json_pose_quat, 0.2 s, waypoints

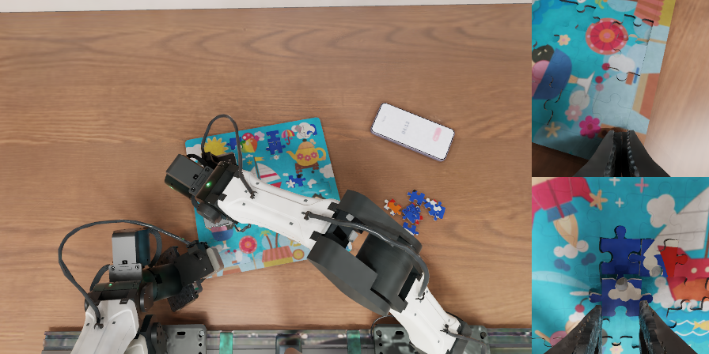R 262 106 30, 21 -1 -98, 21 -98 6, 24. L 138 157 20, 28 -60 -75, -90 -43 1, 0. Camera 27 30 890, 33 1 -95, 0 -100 -2
{"right": {"position": [0.262, 0.106, 0.030], "rotation": [0.018, 0.989, 0.108, 0.103], "gripper": 0.024}, "left": {"position": [0.138, 0.157, 0.020], "rotation": [0.190, 0.793, -0.498, 0.296], "gripper": 0.000}}

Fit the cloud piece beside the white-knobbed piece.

{"right": {"position": [0.261, 0.107, 0.024], "rotation": [0.019, 0.989, 0.108, 0.101], "gripper": 0.021}, "left": {"position": [0.127, 0.162, 0.010], "rotation": [0.185, 0.805, -0.495, 0.267]}}
